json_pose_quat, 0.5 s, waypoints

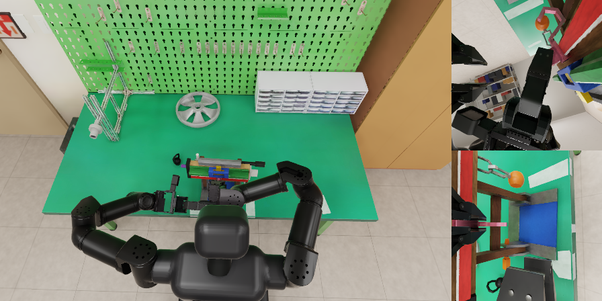R 418 33 232, 58 -2 -81, 3 100 -1, 11. L 308 82 228, -3 -100 -5, -36 -4 93, 29. Camera -151 -29 1428, 54 2 -84, 4 -100 0
{"right": {"position": [0.418, 0.033, 0.232], "rotation": [0.306, 0.014, 0.952, -0.007], "gripper": 0.011}, "left": {"position": [0.308, 0.082, 0.228], "rotation": [0.678, 0.712, -0.140, 0.116], "gripper": 0.029}}

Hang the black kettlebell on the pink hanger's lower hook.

{"right": {"position": [0.412, 0.032, 0.241], "rotation": [0.306, 0.018, 0.952, -0.008], "gripper": 0.027}, "left": {"position": [0.339, 0.105, 0.207], "rotation": [0.622, 0.751, -0.128, 0.180], "gripper": 0.035}}
